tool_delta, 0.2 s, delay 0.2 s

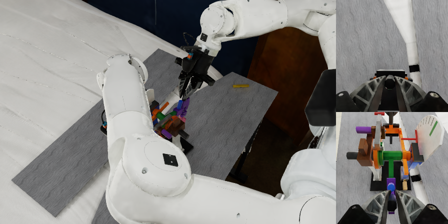R 55 695 632, -38 84 -38, -72 -1 69, 14. L -109 718 464, -4 100 -4, -72 0 70, 14. Camera 1038, 0 78 63, 100 0 0

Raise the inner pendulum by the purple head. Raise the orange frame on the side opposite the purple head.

R501501500500501500486 L501500502500498500486
